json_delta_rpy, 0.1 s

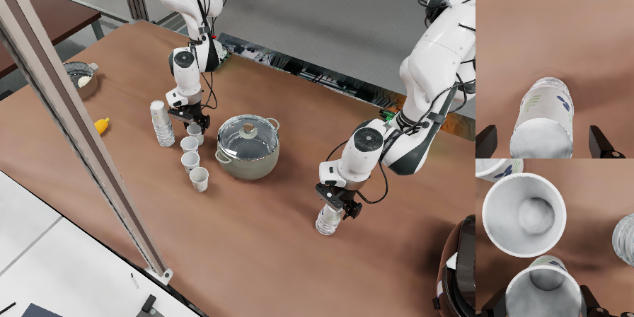R 457 -229 77, 0 0 -100, 18 -98 0, 72. L 534 412 136, 0 -1 -100, -33 -95 1, 89. Camera 1142 422 1090, -51 -33 -80, -53 85 -1

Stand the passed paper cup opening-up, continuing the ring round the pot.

{"right": {"position": {"x": -0.6, "y": -0.5, "z": -0.5}, "grip": 1.00}, "left": {"rotation": {"roll": 0.1, "pitch": 0.0, "yaw": 0.0}, "grip": 0.55}}
